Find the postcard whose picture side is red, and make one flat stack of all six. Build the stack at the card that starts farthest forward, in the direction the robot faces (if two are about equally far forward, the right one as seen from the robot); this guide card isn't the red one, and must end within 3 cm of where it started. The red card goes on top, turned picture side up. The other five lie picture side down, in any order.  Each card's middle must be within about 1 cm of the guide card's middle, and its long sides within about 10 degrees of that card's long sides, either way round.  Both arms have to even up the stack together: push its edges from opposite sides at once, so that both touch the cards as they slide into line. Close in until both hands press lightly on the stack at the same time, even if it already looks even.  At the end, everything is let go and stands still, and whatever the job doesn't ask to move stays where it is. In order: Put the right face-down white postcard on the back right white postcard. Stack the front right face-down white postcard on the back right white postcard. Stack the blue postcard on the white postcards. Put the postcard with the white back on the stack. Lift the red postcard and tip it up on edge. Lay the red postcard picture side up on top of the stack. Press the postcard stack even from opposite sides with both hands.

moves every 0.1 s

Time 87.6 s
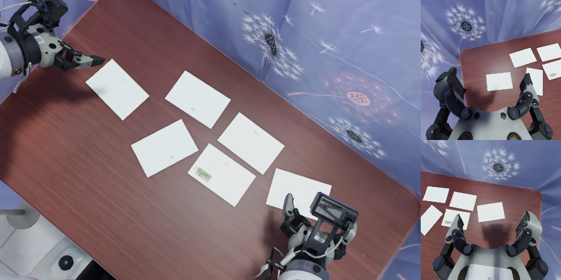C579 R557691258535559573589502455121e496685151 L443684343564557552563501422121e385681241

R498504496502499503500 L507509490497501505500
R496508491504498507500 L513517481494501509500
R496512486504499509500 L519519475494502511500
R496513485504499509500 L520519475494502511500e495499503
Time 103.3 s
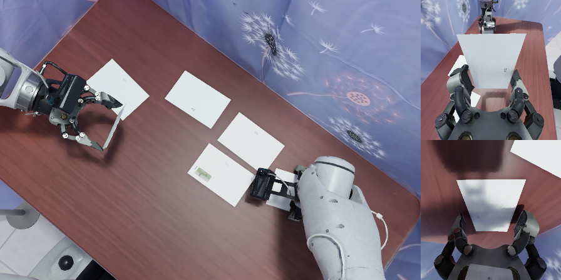C579 R557741265500600500531500595114e549627205 L455696296588534467465500406084e345630282

hold
R500498500500500500494
R500495500500500500494
R500496500500500501477
R501497500500500500480
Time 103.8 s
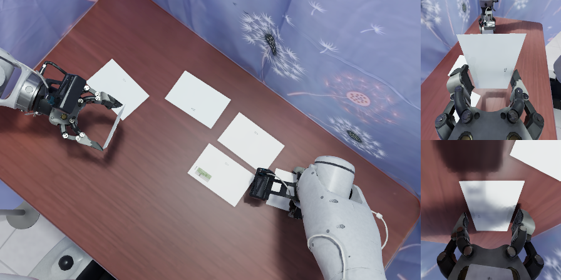C579 R557740266499600500531500595097e549626205 L455696296588534467465500406084e345630282

R502498500500501500477
R501500499500501500485e499496503
R501499499500500500491e498497503
R501499499500499500493
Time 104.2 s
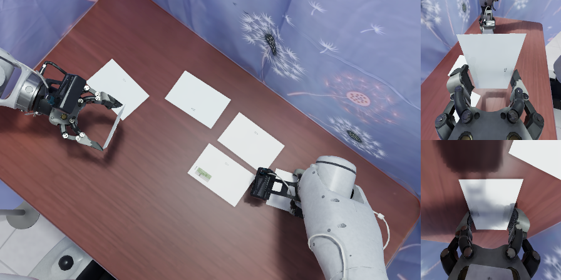C579 R557739265499600500531500595084e549625206 L455696296588534467465500406084e345630282

R501500500500500500493
R501500500500500500494
R501493500500501500504
R500487501500502500490
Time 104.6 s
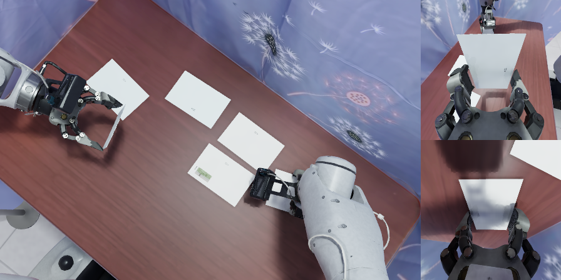C579 R557738265499600500532500595084e550624206 L455696296588534467465500406084e345630282

R492474512501508499490
R483466521502513499504
R478464528504514499500
R477467528504514499500
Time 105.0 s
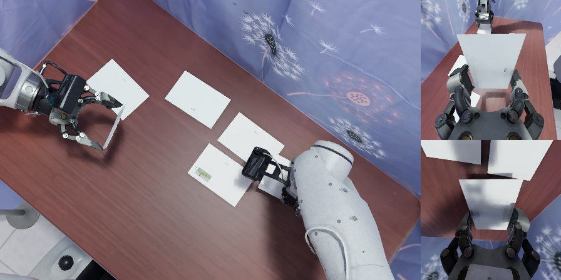C579 R550727272501600502550497587084e550618207 L455696296588534467465500406084e345630282

R486480517502507499500
R495492507
hold
hold
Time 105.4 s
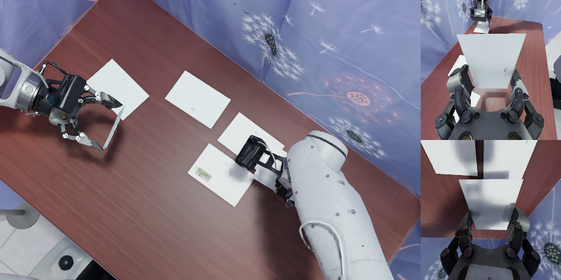C579 R548723275502600504553496585084e548616208 L455696296588534467465500406084e345630282

hold
R493501510500502500500
R486502518
R479504525501503500500
R476506527500504500500
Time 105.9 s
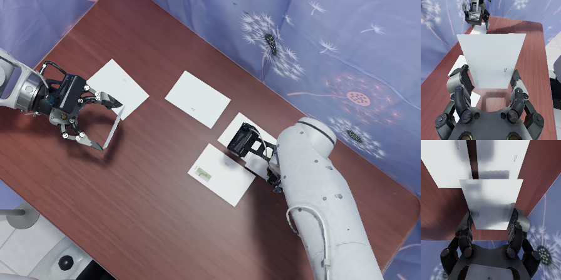C579 R543724283502600504556496582084e544619213 L455696296588534467465500406084e345630282

R480505522
R482506519500501500500
R485506517501502500500
R484505516501502500500
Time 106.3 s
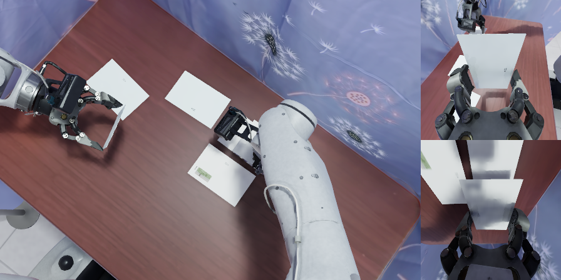C579 R536725291503600504559495581084e536623220 L455696296588534467465500406084e345630282

R488504513
R491503509500501500500
R493505506
R494506505
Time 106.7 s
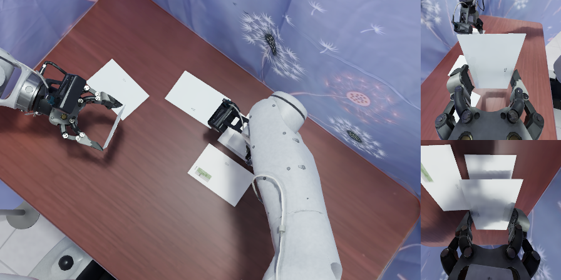C579 R533727294504600505560494580084e531626222 L455696296588534467465500406084e345630282

R494507504500501500500
R495506504
R495506504
R495506504500501501500
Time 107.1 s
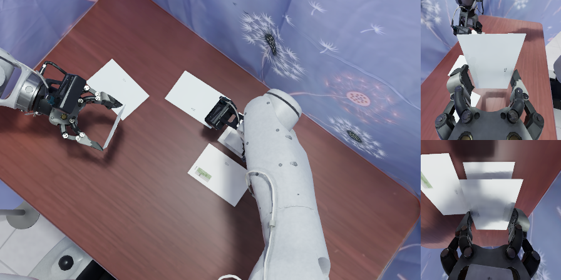C579 R532728296504600505561494579084e528628224 L455696296588534467465500406084e345630282

R496505503
R497503501
R498501500
hold
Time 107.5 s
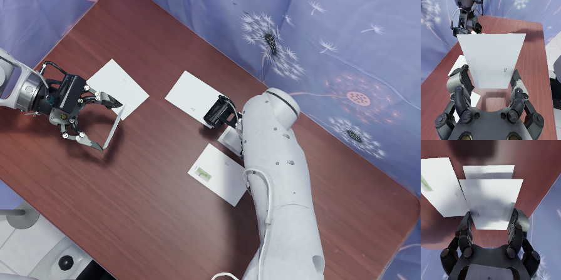C579 R531729297503600505561494579084e526630224 L455696296588534467465500406084e345630282

hold
R495510503
R491520506500501500500
R492522503
R495518500
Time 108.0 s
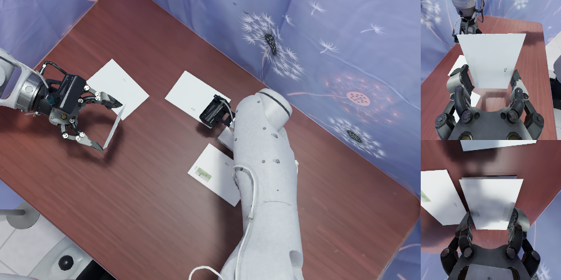C579 R529735298503600505562494578084e520635226 L455696296588534467465500406084e345630282

R500509500499500500517
R500503500499500500517
R500501500500500499512
hold
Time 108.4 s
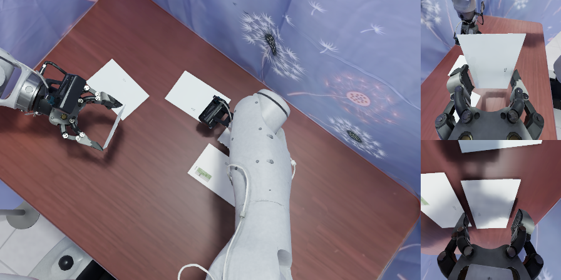C579 R528737298503600504562495578100e517638226 L455696296588534467465500406084e345630282

hold
R503498501
R503499500
R501494500
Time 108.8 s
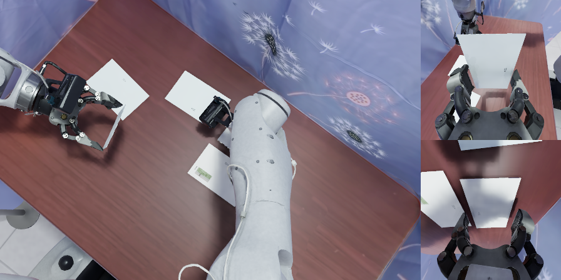C579 R529737298504600504562495579100e518637226 L455696296588534467465500406084e345630282

R500488500
R500479501
R500474501
R500482501
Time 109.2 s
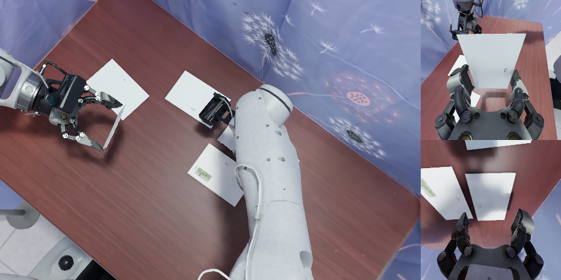C579 R529729298504600504562495579100e524631226 L455696296588534467465500406084e345630282

R500493501
hold
hold
hold
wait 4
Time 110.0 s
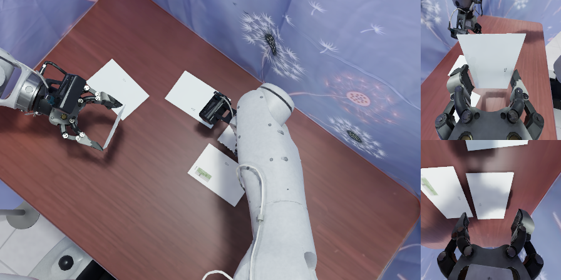C579 R529728298504600504562495579100e525629225 L455696296588534467465500406084e345630282

R493495492500500501460
R486491484499499501460
R480492478498498501460
R478497475498498502460
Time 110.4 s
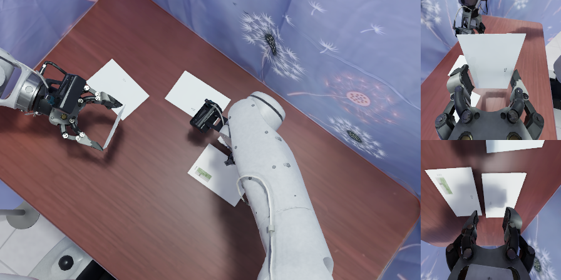C579 R522726292502600503561496579050e531624223 L455696296588534467465500406084e345630282

R479501475498498502460
R482504477499499501460
R483506480499499501474
R485506482499498501491e508506493
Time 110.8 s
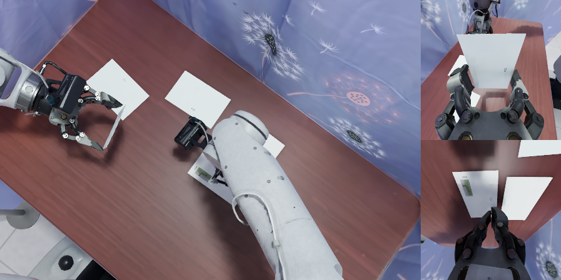C579 R515728283501600501560499580000e536622220 L455696296588534467465500406084e345630282

R489505486e507507493
R490505490
R495508493499499501500
R497510496
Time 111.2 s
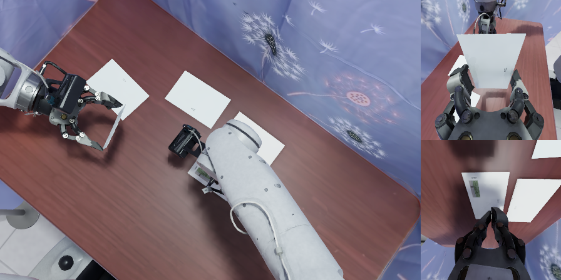C579 R512730280500600501559499581000e538624218 L455696296588534467465500406084e345630282

R498510496
R498509497
R498509497
R498509497
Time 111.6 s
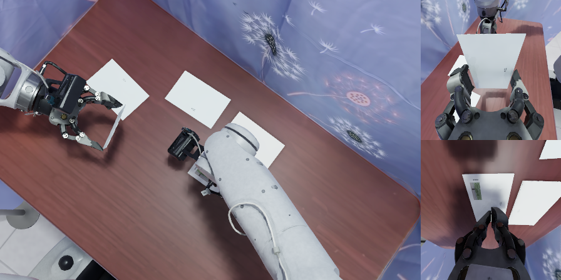C579 R511733279500600501559500581000e537626218 L455696296588534467465500406084e345630282

R498509497
R499506498
R500504499
R500502500
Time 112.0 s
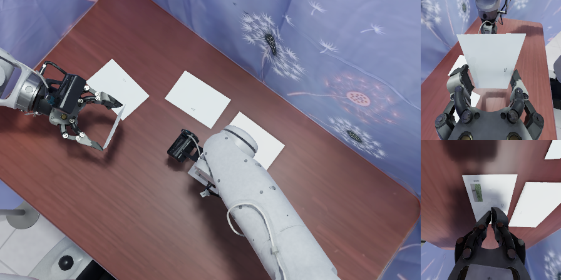C579 R511734278500600501559500581000e537627218 L455696296588534467465500406084e345630282

hold
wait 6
R500501500
R500502500
R500503500
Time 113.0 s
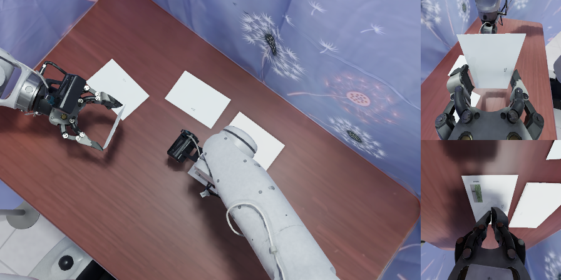C579 R511735278500600501559500581000e536627218 L455696296588534467465500406084e345630282

R500503500
R500503500
R500502500
R500502499
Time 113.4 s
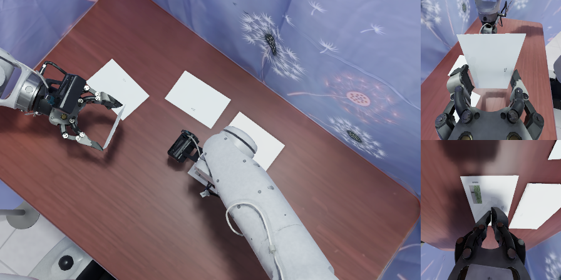C579 R511736278500600501559500581000e536628219 L455696296588534467465500406083e345630282

R500503499
R500503500
R500503500
R500502500
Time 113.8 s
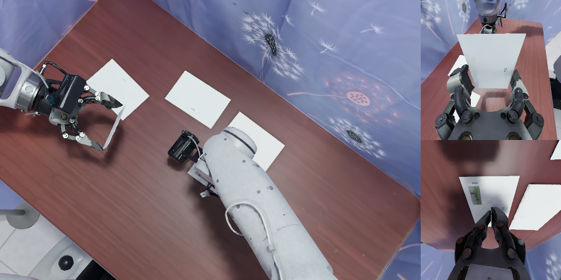C579 R511737278500600501559500581000e536629219 L455696296588534467465500406083e345630282

R500502499
R500503500
R500503500
R499503500
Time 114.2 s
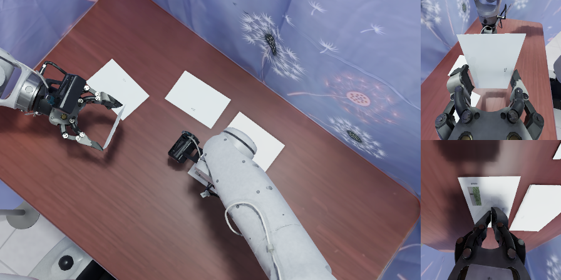C579 R511738278500600501559500581000e535629219 L455696296588534467465500406083e345630282

R499503500
R500500500
R500500500
R500499500
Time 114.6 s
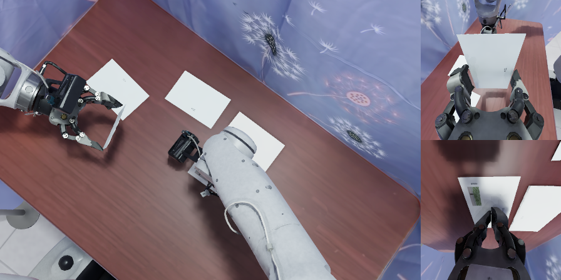C579 R511738279500600501559500581000e535629219 L455696296588534467465500406083e345630282

hold
R500500500
hold
R498500497
R496500495
R494500492
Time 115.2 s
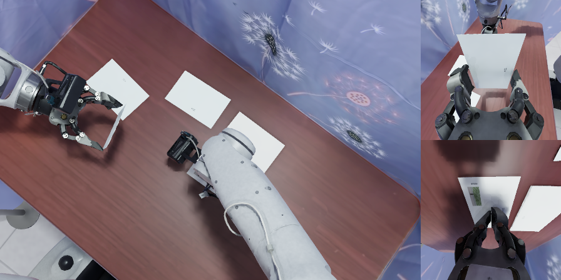C579 R510738278500600501559499581000e536629219 L455696296588534467465500406083e345630282

R494500491
R497500494
R498500495
R498501494
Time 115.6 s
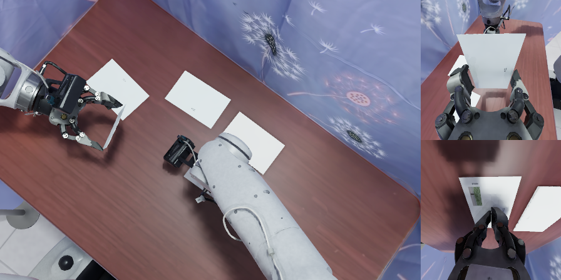C579 R508738276499600501559500581000e537629218 L455696296588534467465500406083e345630282

R498501495
R500500497
R500497498
R501494498
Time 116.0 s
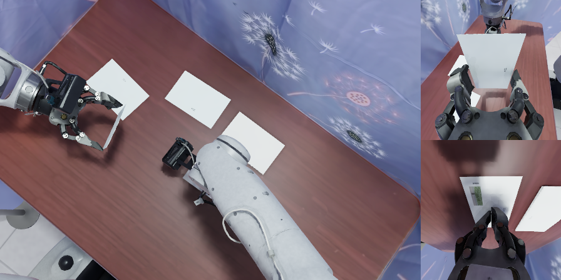C579 R508738274500600500559500581000e537628218 L455696296588534467465500406083e345630282

R501494500500500500540
R501495501501500500540
R500497501501500500540
R500497501500500500540
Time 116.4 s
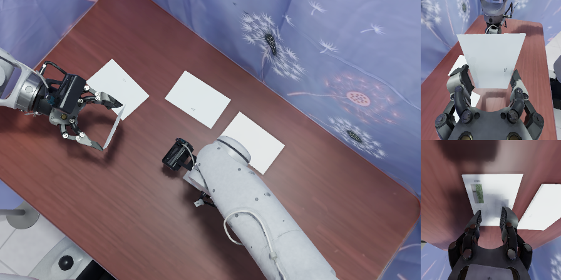C579 R508737274500600500559500581049e538628217 L455696296588534467465500406083e345630282

R501498502500500500540
R501498502500500500540
R500498502501500500529
R500498501501500500515
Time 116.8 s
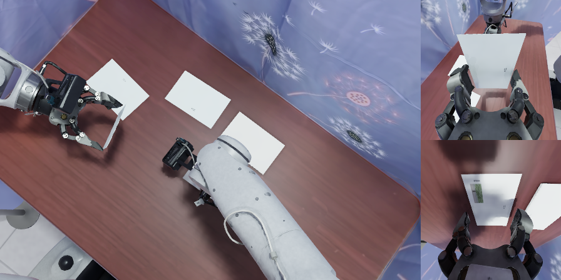C579 R508736274500600500559500581098e538627217 L455696296588534467465500406083e345630282

R500499501500500500505
hold
hold
hold
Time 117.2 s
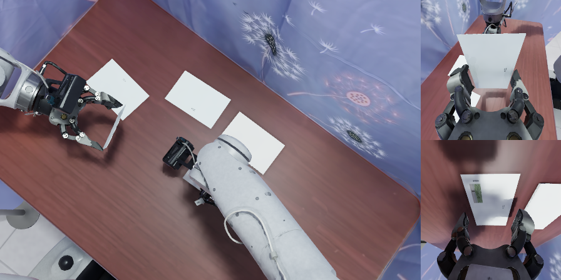C579 R508736275500600501559500581100e538627217 L455696296588534467465500406083e345629282

hold
R500489499 L502504500499499505500
R500478498 L505509500498497510500
R503470494505502503500 L509509498497497514500
R505468487509503506500 L511511497497496516500
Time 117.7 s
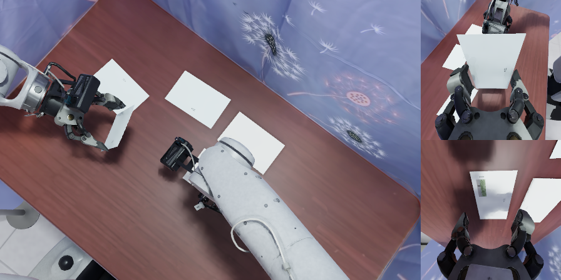C579 R507727272496600504560499580100e543622213 L456702297582548470471491405083e346629283

R508476481510503508500 L514510496497496515500
R509484479511503510500e535495453 L514511495497495516500
R509491476511503510500e532502450 L514511496497494516500
R508494476510504510500 L513511496497495515500
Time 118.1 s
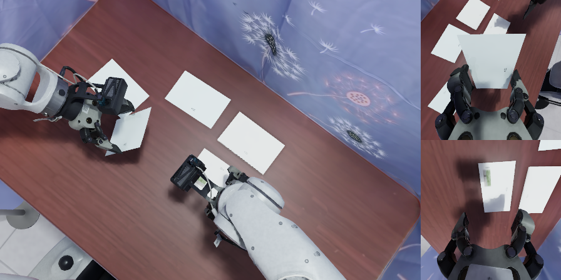C579 R510721265484596521563494577100e556619195 L460708296570567475483481403083e350632285

R507497475509504510500 L513511496498494515500
R508498475509504510500 L514511496498493515500
R507498474509504511500 L515510494498493514500
R507499474509504511500 L514511495499493515500
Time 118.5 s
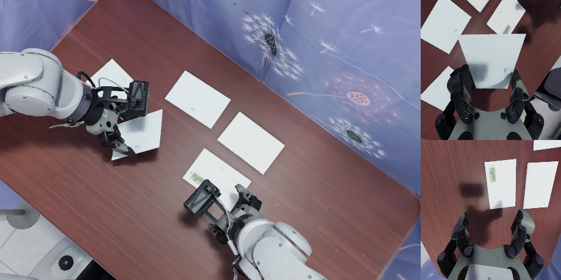C579 R512719257471588536567492574100e563620176 L464714296555581481500477403083e357638288

R507499473509504511500 L514511495500493515500
R507499473509504511500 L515511496500493514500
R507499474509504511500 L514512496500492514500
R508499474509503510500 L513513497501491515500
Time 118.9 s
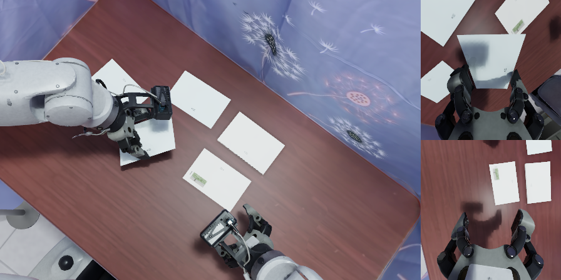C579 R515717248459576550571492570100e564622157 L468720295537592487518479404083e369644291

R507499473508503510500e493507456 L513513497502491515500
R507499474508503511500e492507460 L514513497502491514500e538515502
R507499475508504512500 L514513497502491514500e539513501
R509500475508504511500 L513514497503491514500
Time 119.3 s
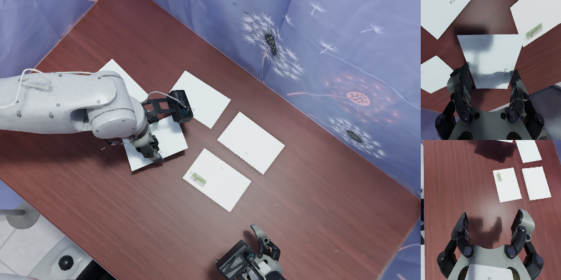C579 R516715239449561561574494567100e561623143 L472726295516598494537489408083e384649292

R509501474508503511500 L513516498503492512500
R508501474508502511500 L511519497503493511500
R508502474507502510500 L508522498503494509500
R507502474507502510500 L507523498502496506500e525499499
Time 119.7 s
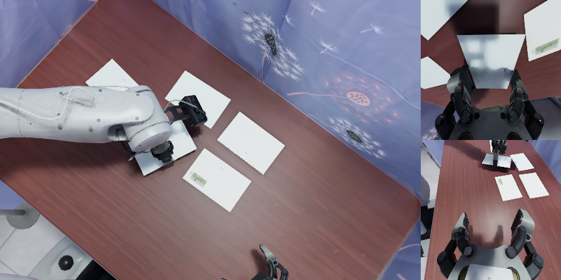C579 R519713230442543570576497565100e559624137 L475734294502600499547498412083e397652291

R506502478506502509500 L503519499501498503500e516496502
R505503482504501507500 L501513501
R503503490501501503500 L501507500501500500518
R501504495 L501502499500500500518
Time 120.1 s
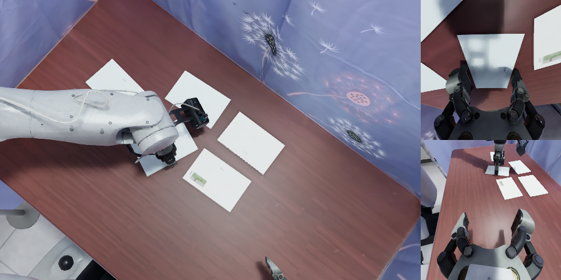C579 R521713225441534573578500563100e558625136 L476739294501600501548500412093e400652292

R499502498 L501501498500500500512
R499501498 L501500498
R499501498 L501500498
L501500498
hold
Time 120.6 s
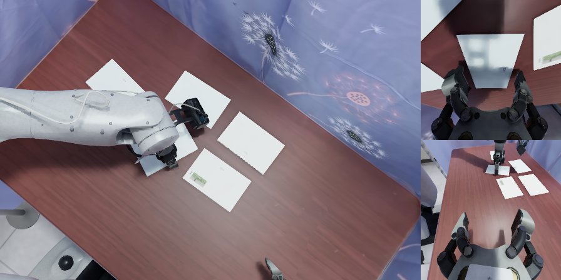C579 R521713224441535573578500563100e558625135 L476739294501600501548500412099e400652292

L501494499
L500489499
L501490502
L500491504e501488508
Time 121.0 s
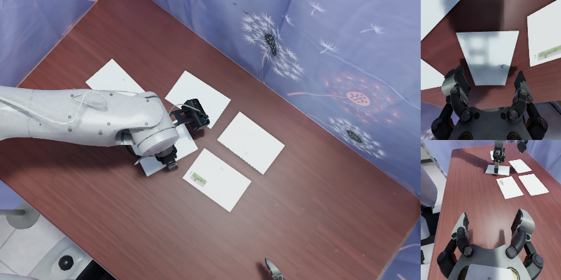C579 R521713224441535573578500563100e558625135 L476736293500600500548500412099e400650292

L500490502e501487509
L500490504
L500491502
L499492502
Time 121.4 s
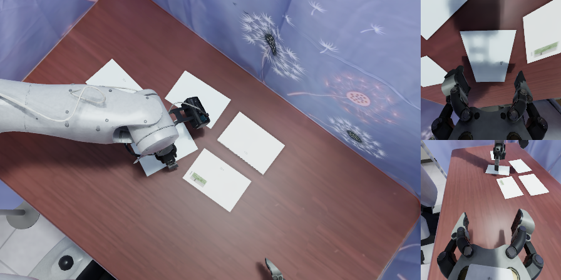C579 R521713224441535573578500563100e558625135 L476733293501600500548500412099e400647295

L500492502
L500492502e502487507
L500494502e502488506
L499496505
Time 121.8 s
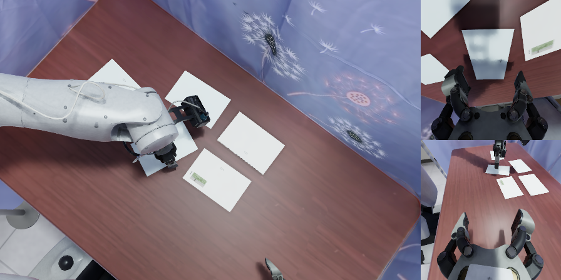C579 R521713224441535573578500563100e558625135 L476731293501600500548500412099e400644296

L499499503
hold
hold
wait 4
R498502508497499496500 L499487504500501497500
